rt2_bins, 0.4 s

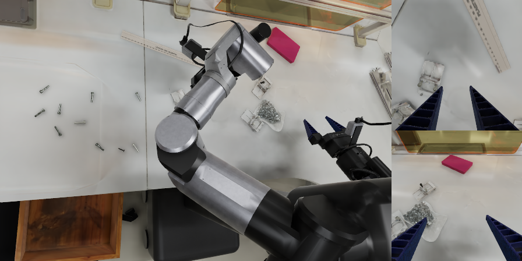R 248 -221 120, 82 12 -57, 12 -99 -3, 103. L 366 206 64, 1 2 -100, 69 -72 -1, 47. Camera 149 548 866, 8 -38 -92, -4 -92 38

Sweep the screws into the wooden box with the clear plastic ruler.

0 128 128 128 128 128 128 0 181 94 118 132 123 213 141
